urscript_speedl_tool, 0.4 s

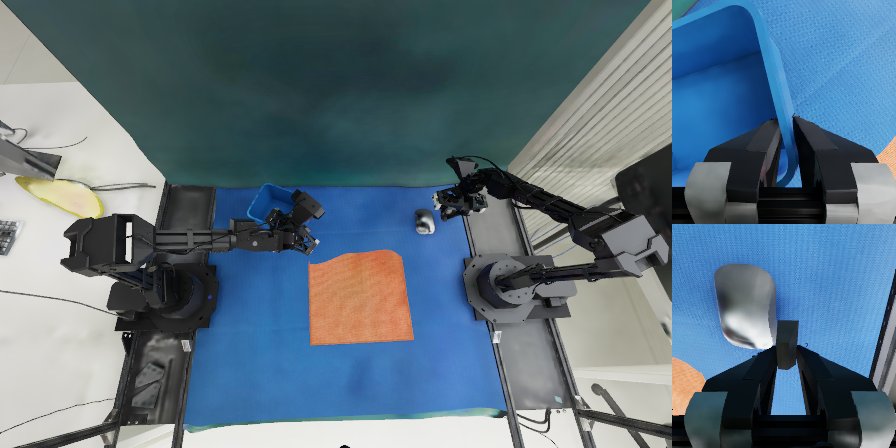R 326 869 402, -20 98 -5, 98 20 1, 12. L -117 834 348, 17 85 50, 77 21 -60, 6. Camera 944, -2 92 40, 100 2 0

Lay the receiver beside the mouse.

speedl(in_tool([0.004, 0.056, 0.065, 0.01, -0.02, -0.05]), a=5) # right
rq_move(255) # right
speedl(in_tool([-0.054, -0.088, -0.011, 0.26, -0.11, -0.42]), a=5) # left
rq_move(255) # left
